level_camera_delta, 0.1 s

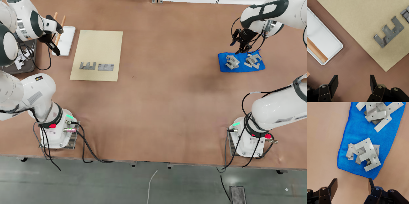R 508 939 730, -19 98 -3, 32 3 -95, 63. L -552 915 684, -1 100 1, 70 1 -71, 64. Camera 1067, 2 93 37, 100 -2 0

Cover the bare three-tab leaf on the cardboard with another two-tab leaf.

R532500488504493492501 L465491492500480499499
